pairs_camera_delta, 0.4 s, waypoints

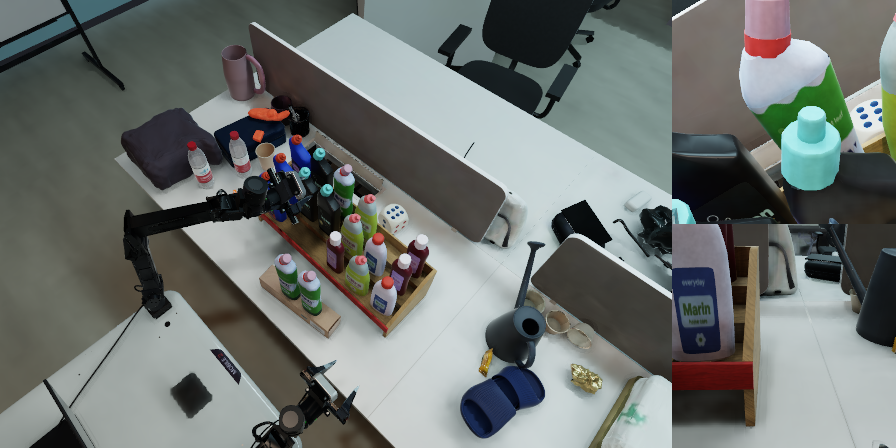R 22 407 1149, 73 -56 39, 68 61 -40, 88. L -91 -102 1242, 77 -33 55, 42 90 -6, 57. Camera 1364, 1 -53 -85

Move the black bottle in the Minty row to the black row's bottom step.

R: position x=+0 y=+0 z=+0 | L: position x=+18 y=+17 z=-12 rotation rx=-2.2 ry=-0.1 rz=-1.8 grip=+2
